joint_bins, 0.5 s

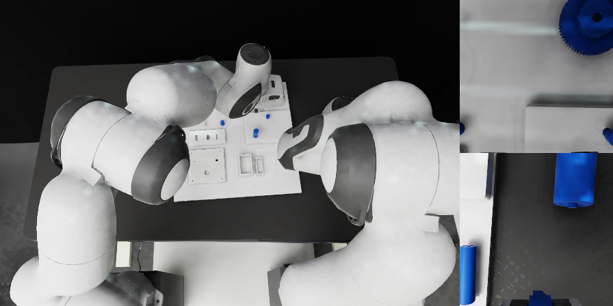R joints -2 11 -4 -159 9 170 24, 372 -297 72, 0 2 -100, 11 -99 -2, 11. L joints -28 36 -7 -109 9 144 2, 518 -104 83, 0 2 -100, 5 -100 -2, 36. Camera 15 -39 1057, 35 0 -94, -4 -100 -1

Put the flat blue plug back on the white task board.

141 153 132 177 122 103 153 0 165 102 129 81 123 150 166 127
